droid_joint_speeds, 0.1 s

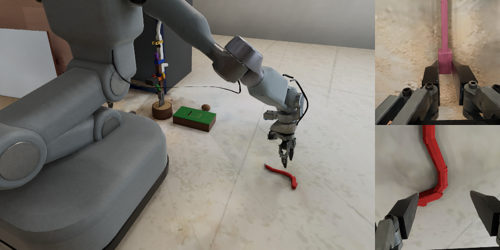R joints -78 31 27 54 -37 5 -54, 169 -760 76, -8 -26 -96, 95 -31 1, 63. L joints -14 -54 124 -86 -75 27 -6, 303 337 23, 0 14 -99, -92 -39 -5, 14. Camera -670 -640 755, 76 33 -56, 40 -92 0

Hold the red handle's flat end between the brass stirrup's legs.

[0.00, 0.00, 0.00, 0.00, 0.00, 0.00, 0.00, 0.38, 0.02, 0.00, 0.00, 0.03, 0.01, -0.01, 0.00, 1.00]
